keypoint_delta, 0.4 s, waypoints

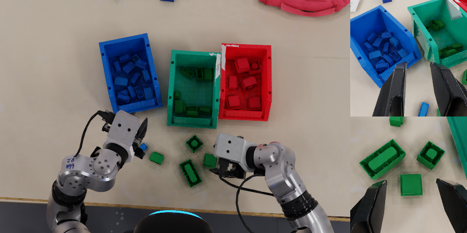R 92 1007 200, -69 71 13, 20 2 98, 52. L -78 924 268, 35 49 80, 90 6 -43, 25. Camera 1067, 0 96 28, 100 0 0

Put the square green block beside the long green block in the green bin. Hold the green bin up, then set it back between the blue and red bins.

R499500500504502505503502496 L601510547427536507427541473
